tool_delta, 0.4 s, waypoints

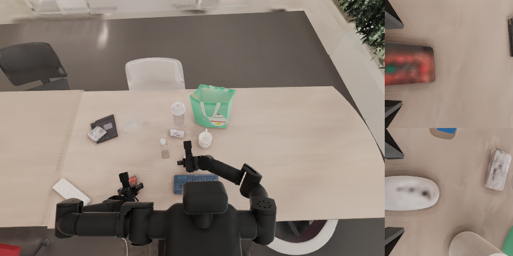R -9 1383 566, -4 91 41, 99 -1 13, 103. L -358 1384 404, -17 82 55, 96 0 30, 104. Camera 1414, 1 86 51, 100 -1 0

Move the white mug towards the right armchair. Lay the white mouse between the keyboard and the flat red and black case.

R523534456500501500503 L526532458500500500502
